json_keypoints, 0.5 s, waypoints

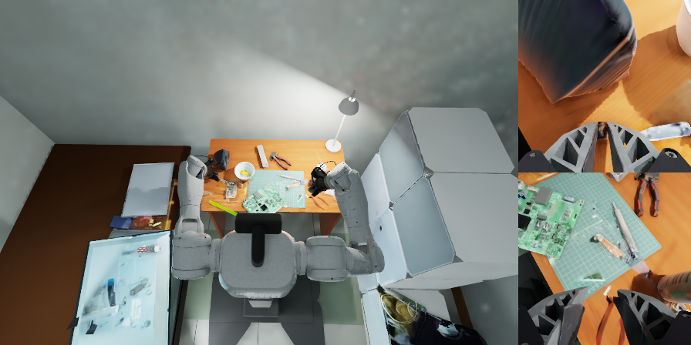R 409 -239 135, 27 39 -88, 82 -58 0, 31. L 537 261 12, 37 -28 -89, -61 -79 -1, 8. Camera -180 -24 1301, 50 3 -87, 3 -100 -2
{"right": {"points": [376.5, -285.1, 241.0, 388.2, -223.7, 135.4, 430.1, -253.4, 135.3]}, "left": {"points": [492.2, 294.3, 118.2, 528.5, 250.3, 11.7, 545.4, 272.3, 12.0]}}

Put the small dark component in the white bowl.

{"right": {"points": [376.6, -284.9, 240.9, 388.2, -223.4, 135.2, 430.3, -253.3, 135.1]}, "left": {"points": [481.8, 266.6, 175.7, 518.0, 224.6, 68.8, 530.6, 240.2, 68.8]}}
